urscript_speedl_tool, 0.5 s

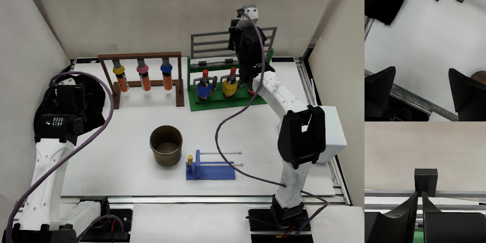R 176 628 767, -11 0 99, 99 -2 11, 7. L -327 704 423, -32 72 61, 89 1 45, 84. Camera 954, -1 85 52, 100 2 0

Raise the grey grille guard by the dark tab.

speedl(in_tool([-0.003, 0.001, 0.023, 0.00, 0.00, 0.00]), a=5) # right
rq_move(239) # right
speedl(in_tool([0.000, 0.000, 0.000, 0.00, 0.00, 0.00]), a=5) # left
rq_move(0) # left
